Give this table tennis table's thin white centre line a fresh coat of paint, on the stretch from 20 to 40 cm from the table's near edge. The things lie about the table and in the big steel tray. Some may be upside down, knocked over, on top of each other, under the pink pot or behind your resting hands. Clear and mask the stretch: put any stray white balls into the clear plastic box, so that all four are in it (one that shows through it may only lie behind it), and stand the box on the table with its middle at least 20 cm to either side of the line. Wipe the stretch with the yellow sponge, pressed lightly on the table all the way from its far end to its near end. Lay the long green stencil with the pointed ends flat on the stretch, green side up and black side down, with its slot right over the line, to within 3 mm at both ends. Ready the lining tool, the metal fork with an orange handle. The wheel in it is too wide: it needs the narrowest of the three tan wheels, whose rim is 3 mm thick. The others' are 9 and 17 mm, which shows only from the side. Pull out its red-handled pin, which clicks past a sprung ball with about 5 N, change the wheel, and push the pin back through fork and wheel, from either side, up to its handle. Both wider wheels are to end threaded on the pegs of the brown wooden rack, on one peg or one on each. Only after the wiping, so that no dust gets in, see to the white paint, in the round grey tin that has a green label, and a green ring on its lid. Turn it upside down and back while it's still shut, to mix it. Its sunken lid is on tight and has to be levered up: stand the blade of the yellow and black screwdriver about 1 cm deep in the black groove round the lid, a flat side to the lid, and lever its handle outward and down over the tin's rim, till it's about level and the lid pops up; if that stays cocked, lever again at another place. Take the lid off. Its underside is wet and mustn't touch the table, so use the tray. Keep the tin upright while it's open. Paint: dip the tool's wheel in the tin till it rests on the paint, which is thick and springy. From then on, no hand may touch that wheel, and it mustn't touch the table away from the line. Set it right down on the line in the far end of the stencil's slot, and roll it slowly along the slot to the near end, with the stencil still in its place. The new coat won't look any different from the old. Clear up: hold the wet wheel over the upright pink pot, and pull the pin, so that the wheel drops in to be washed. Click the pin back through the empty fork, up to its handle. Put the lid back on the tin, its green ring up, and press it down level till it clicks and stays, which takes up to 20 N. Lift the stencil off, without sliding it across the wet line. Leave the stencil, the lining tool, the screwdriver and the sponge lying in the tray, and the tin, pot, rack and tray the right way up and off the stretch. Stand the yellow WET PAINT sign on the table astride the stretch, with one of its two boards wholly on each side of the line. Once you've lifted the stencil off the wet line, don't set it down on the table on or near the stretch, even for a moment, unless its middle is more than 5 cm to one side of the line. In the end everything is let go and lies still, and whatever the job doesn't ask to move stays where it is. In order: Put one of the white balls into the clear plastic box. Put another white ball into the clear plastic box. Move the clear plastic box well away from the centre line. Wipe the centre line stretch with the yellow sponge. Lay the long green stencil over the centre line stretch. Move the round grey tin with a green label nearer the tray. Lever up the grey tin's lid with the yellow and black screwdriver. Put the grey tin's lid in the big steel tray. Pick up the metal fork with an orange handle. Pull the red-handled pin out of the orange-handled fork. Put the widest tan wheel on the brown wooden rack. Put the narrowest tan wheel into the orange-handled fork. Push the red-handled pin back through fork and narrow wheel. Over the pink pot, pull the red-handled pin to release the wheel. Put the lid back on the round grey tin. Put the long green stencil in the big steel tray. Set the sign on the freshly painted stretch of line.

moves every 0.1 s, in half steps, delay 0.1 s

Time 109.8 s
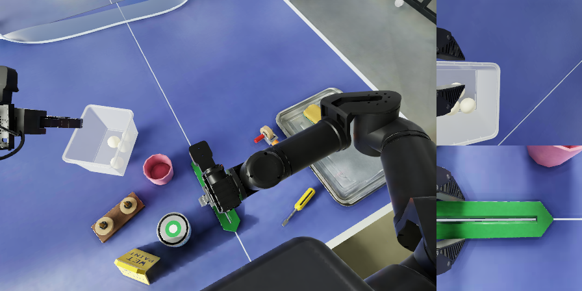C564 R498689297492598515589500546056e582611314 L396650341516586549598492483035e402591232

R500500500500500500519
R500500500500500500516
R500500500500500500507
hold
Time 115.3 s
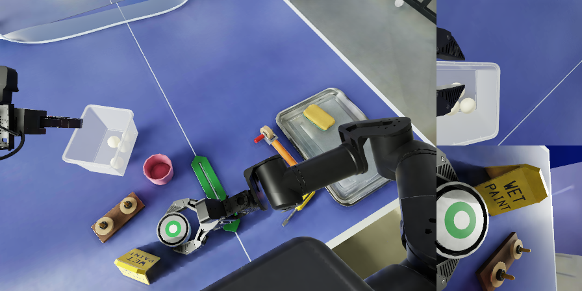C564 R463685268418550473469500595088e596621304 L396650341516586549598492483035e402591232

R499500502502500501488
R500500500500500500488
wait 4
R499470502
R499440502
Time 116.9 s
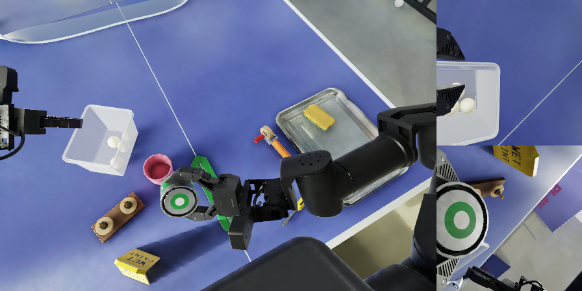C564 R470644292404525515484413547088e612605303 L396650341516586549598492483035e402591232

R530412570601500534490
R529422568600500532490
R526434560600500532490
R522436558602502532490
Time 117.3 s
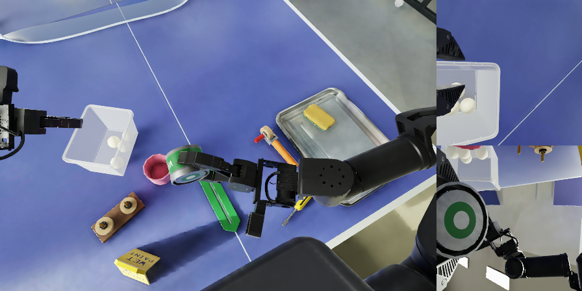C564 R475628304402492520505401484088e616603300 L396650341516586549598492483035e402591232

R514454541602502532490
R509464528602500532490e459544512
R503486512598500531490e446556513
R500496509597502533490
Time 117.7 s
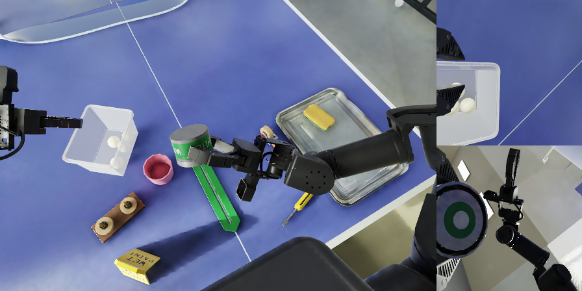C564 R478619310408460501525442423088e611607303 L396650341516586549598492483035e402591232

R496500500574500525490
R497498503551500518490
R499494502526500510490
R497494501509500504490
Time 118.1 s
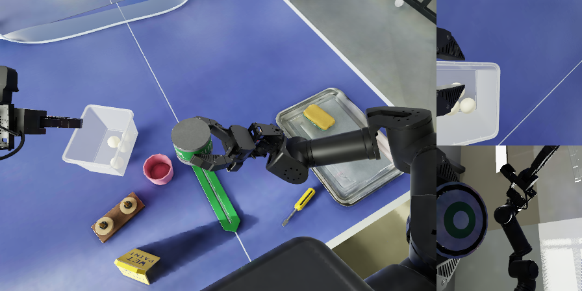C564 R478620311415451479530488405088e602614305 L396650341516586549598492483035e402591232

R502496501490500498490
R504498502478500495490
R511506500447500485490
R514514502421500476490
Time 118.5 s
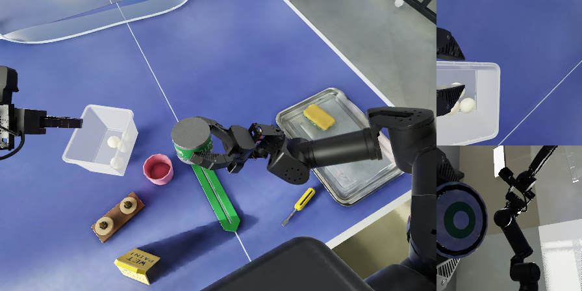C564 R479621313412453489528469409088e606612304 L396650341516586549598492483035e402591232

R523526493406498471490
R526534490401498471490
R535562481399498470490
R541584477399498470490
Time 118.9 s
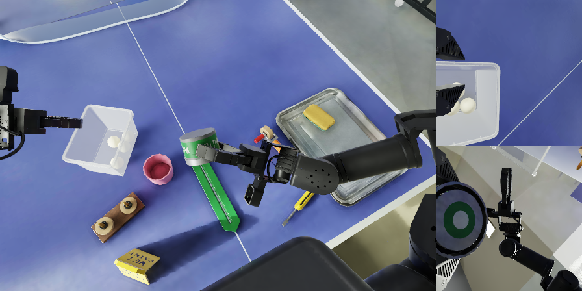C564 R483630313405473514516417447088e617605299 L396650341516586549598492483035e402591232

R547596477399498470490
R548592480401500471490
R550582492402500469490
R551572499402500469490
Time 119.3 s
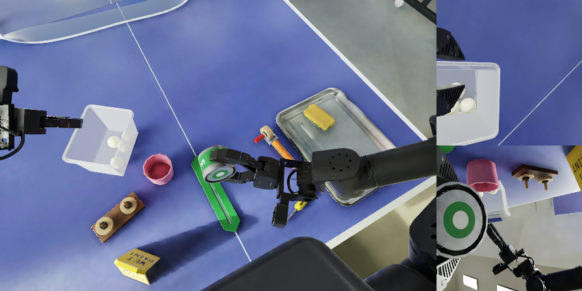C564 R494655307403516518489405529088e627596292 L396650341516586549598492483035e402591232

R556558521406502471490
R559552529406502471490
R565534546406502471490
R568520559406502471490
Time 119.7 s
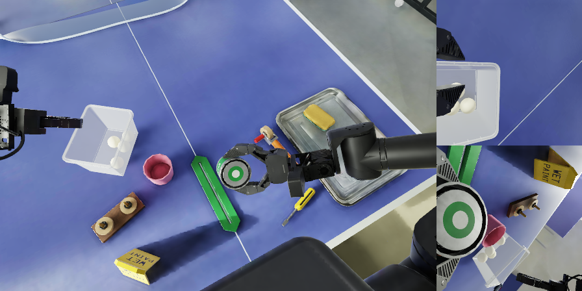C564 R507668310411546494471455585088e629591290 L396650341516586549598492483035e402591232

R554520559425502477490
R542530549442502483490
R518552523468500492490
R502566516492502499490
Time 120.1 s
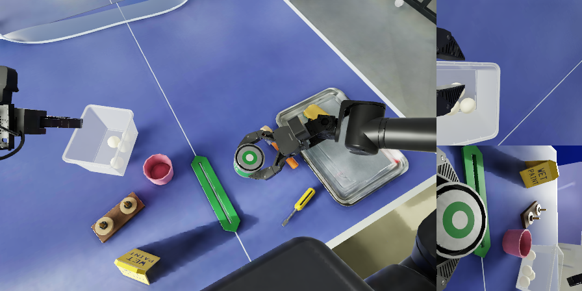C564 R517676319418550474469499595089e627594293 L396650341516586549598492483035e402591232

R497560497e482544507
R498544495e489538500
R496518500
R496504500
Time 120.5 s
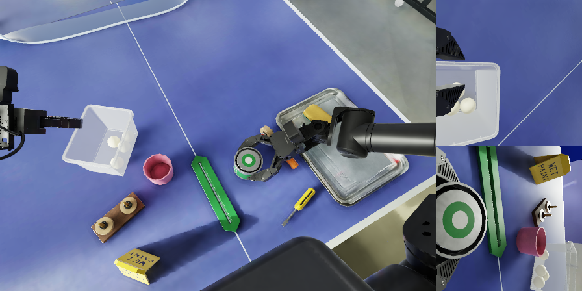C564 R516685319417550473469500595089e624599295 L396650341516586549598492483035e402591232

hold
hold
R500502500500500500520 L538500493501512494540
R500502500500500500520 L577502489502526490540
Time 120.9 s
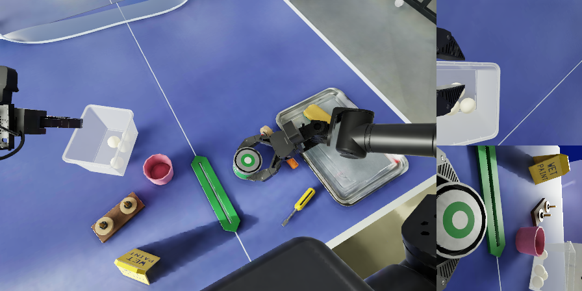C564 R516685319417550473469500595090e624600295 L399649341519585549598490481044e401592232

R500500500500498500517 L613506483505540485540
R500496500500498500508 L629508477506546483540
R515474507 L630512473506548483535
R527452512 L634510475505548480524
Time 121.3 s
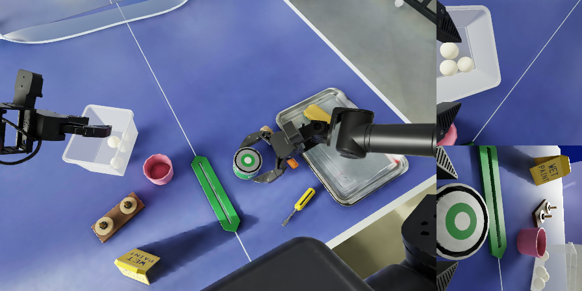C564 R518684318418550472468501595108e625598294 L424650337543580542585480451096e400594230

R541434521 L631514476506546483512
R546426519 L635514477507544484500
R563424511506490505460 L636518475509542484500e518544514
R575428499510480511460 L634522475511540485500e523550517
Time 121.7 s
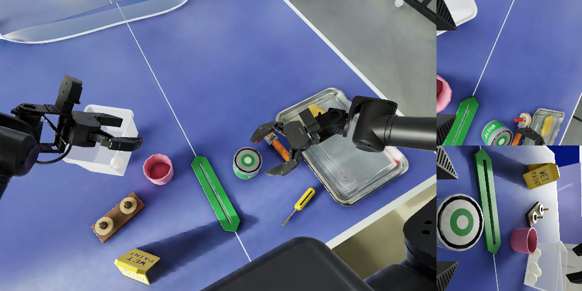C564 R528670320418549469465500594104e629591290 L450652332564571529563475426108e403600231

R593460483508474512460 L638524476513536486500
R606490464503470508460 L635526477515532487500
R612520450497470503474 L633530476516528488500
R607526447495474502484 L631538476516526489500
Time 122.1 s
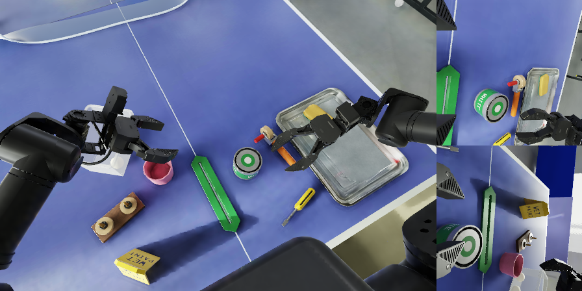C564 R545665314422544456448494585057e631589288 L474656329575563522544478413108e407608234

R603534445492474499494 L634542475519522491500
R602534443491474496500 L631544476521520492500
R584528454493480497500 L630546473519520491500
R568524460494484499500 L631544476521518492500e557566510
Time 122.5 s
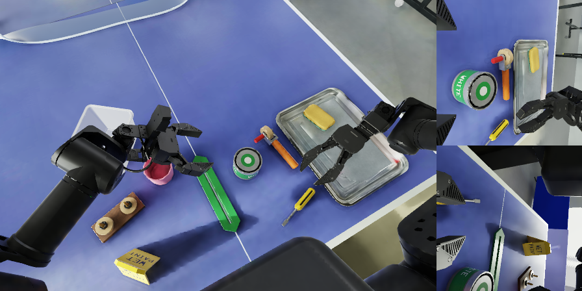C564 R568670302433542438432499573047e630593288 L503665324582555518527491404108e415619236

R536514479496492500500 L615540479518516493500e554560507
R510508491 L599530479514512493500
L552516492508506497500
L518508493
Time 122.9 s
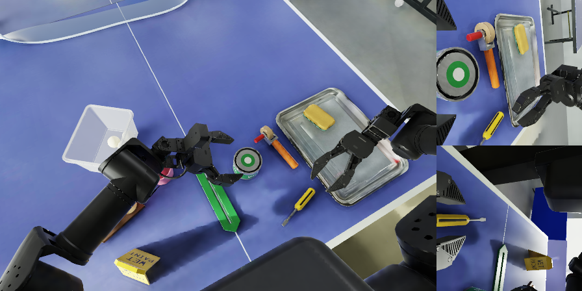C564 R573672300435540435429500571047e630595289 L522671320585550516519500402108e423627238

hold
hold
hold
R493518492 L511520505
R486534487 L521540507
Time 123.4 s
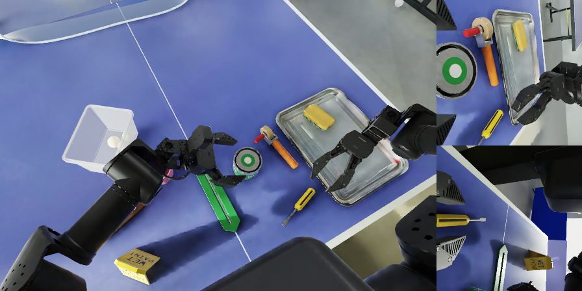C564 R572673300435541436430500571047e629597289 L522672321585550517519501402108e425629239

R485546480 L532554506
R485552480 L532558506
R485548480 L529548504498500499466
R486540483 L523538504498500499467
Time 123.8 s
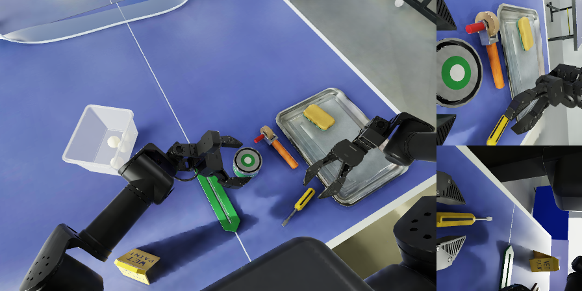C564 R569683296435540435429500571047e627602290 L528682322585550516519500402105e431632240

R493520490500498500462 L512520503500500500471
R500508496500498500462 L504508500500500500484
R502502501503500499471 L501504498499500502487
R500500500500500500488 L499504497499500502487
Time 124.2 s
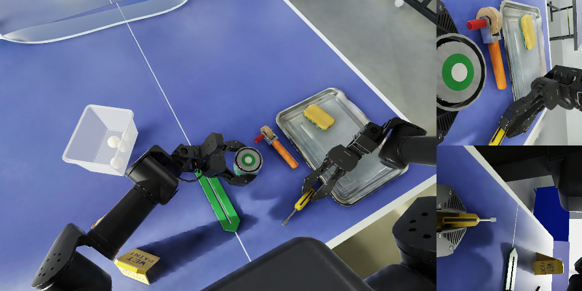C564 R568685295436540435429500570022e625604291 L529684323585549516519500402088e433633241

R502500501500500500488 L499504497499500502487
R500500500500500500488 L499504497
L501504498
L501504498
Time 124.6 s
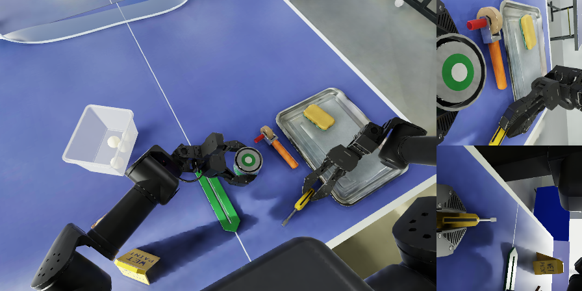C564 R568685295436540435429500570022e626604291 L529684323585550516519500402088e433633241

L499504497
L499504497
L501504498
L501504498
L501504498
L501504498
L501504498
hold
R502472501
R502444501
R481422533507500499490
R460416561511498496490
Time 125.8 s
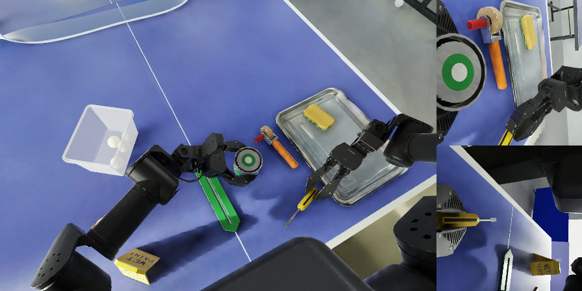C564 R568677295437542435429502570022e628597290 L529684323585550516519500402088e433633241

R440418589516496494490
R433428601518496493490
R426430607520496494490
R427432605521494492490
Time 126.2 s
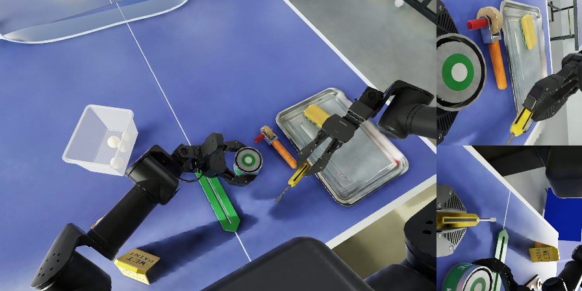C564 R558666311441551437427501569022e629591291 L529684323585550516519500402088e433633241

R423428599529494484490
R421424594536496479490
R426424572543496473490
R433430551546496466490
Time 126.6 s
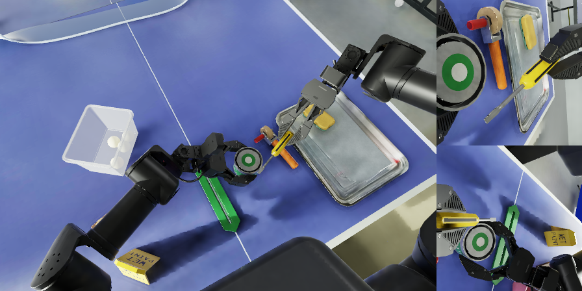C564 R544653331456575451426500567022e625588296 L529684323585550516519500402088e433633241

R446438524549496465490
R451446507549496465490
R462458492547498464490
R466462483545498463490
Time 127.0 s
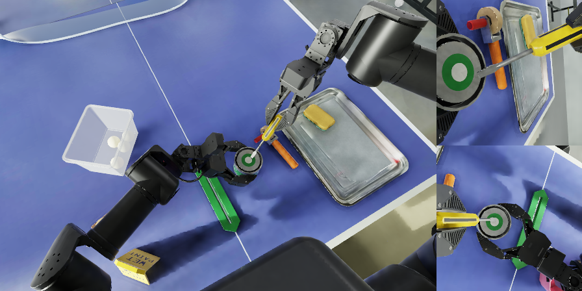C564 R537645335481596480426500567022e621585300 L529684323585550516519500402088e433633241

R469464477544496461490
R468466475544496461490e425496561
R467474472542496464490
R472478474540496465490
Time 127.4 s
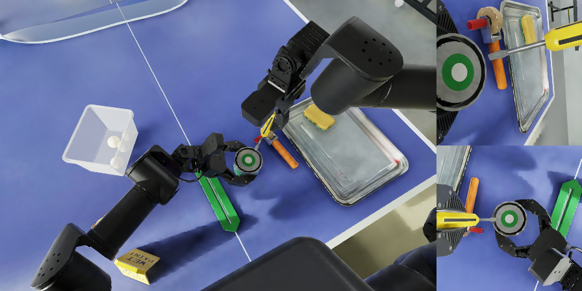C564 R532639331509599510426500568022e610581308 L529684323585550516519500402088e433633241

R488504488527498473490e419402534
R496530498518498484490e446444518
R504528500505498494490
R503510497
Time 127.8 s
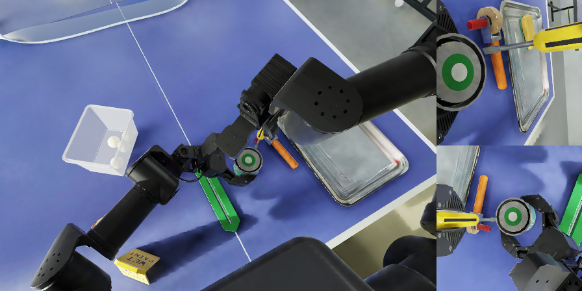C564 R530643330520595523426500567022e599570314 L529684323585550516519500402088e433633241

hold
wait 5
R500504500
R503510499
R504514500
